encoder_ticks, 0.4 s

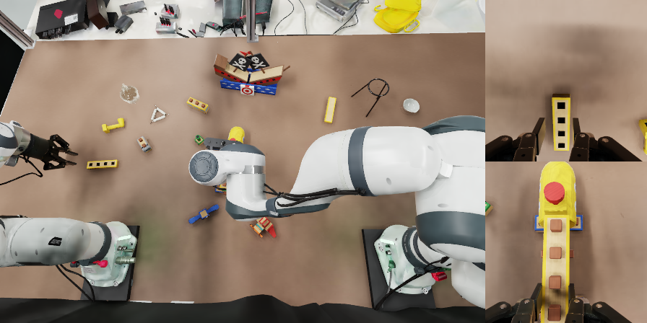R joints 64 32 10 -101 -27 131 98, 246 93 116, 24 -5 -97, -16 -99 1, 31. L joints 0 -6 36 -158 -15 144 -45, 303 708 95, 2 -25 -97, 100 7 0, 35. Camera 10 0 946, 31 4 -95, 1 -100 -4
2772,2413,2165,901,1743,3543,3163,31,2052,1982,2463,253,1878,3690,1538,35

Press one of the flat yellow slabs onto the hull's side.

2772,2413,2165,901,1743,3543,3163,0,2050,1977,2465,245,1878,3692,1538,35
